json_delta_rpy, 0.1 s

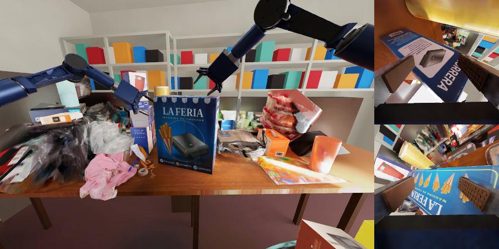R 601 -79 402, 63 51 -59, 3 -77 -64, 75. L 647 176 304, 44 -68 -59, 61 -25 75, 75. Base. Camera 2 1 401, 96 -2 -28, -2 -100 -1

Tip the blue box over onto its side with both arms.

{"right": {"grip": 0.98}, "left": {"grip": 0.96}}
